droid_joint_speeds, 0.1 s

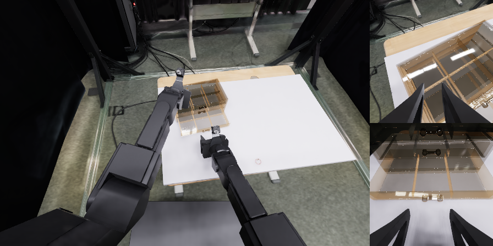R joints 4 -3 13 -72 2 -1 8, 521 -76 54, 85 20 -49, 23 -97 -1, 55. L joints 21 6 -16 65 0 1 -39, 669 37 152, 72 -20 -67, -28 -96 -1, 25. Torso joints 80. Base. Camera 218 24 689, 50 0 -86, 0 -100 0

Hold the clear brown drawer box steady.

[0.00, 0.01, 0.00, 0.00, 0.00, 0.00, 0.00, 0.45, 0.01, 0.00, -0.01, -0.03, 0.00, 0.00, 0.00, 0.75, 0.000, 0.000, 0.000, 0.00]
